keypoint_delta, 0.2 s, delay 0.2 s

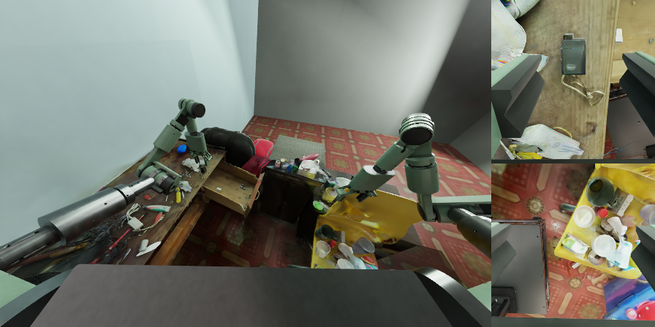R 446 524 327, -1 100 3, 100 1 -1, 75. L -254 549 592, 0 100 0, 95 0 -32, 51. Base. Camera 630, 0 68 73, 100 0 0

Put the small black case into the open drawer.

R500500500 L493538501487500505510500496 B500500500
